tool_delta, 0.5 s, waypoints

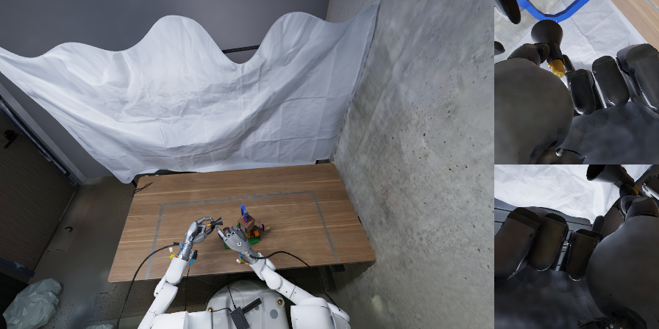R -167 1017 493, -54 24 81, 11 97 -21, 28, tips -70 -147 219, -68 -183 220, -31 -144 124, -10 -148 121, 4 -149 111. L -200 1038 534, 94 1 33, -33 21 92, 16, tips -48 147 223, -46 173 224, -23 143 133, -4 147 129, 11 154 118. Camera 1311, -2 75 67, 100 3 0

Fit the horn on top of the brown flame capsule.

R500499500500500500502t500500500i500500500m500500500r500500500l500500500 L496494509501497500484i500500500m500500500l500500500
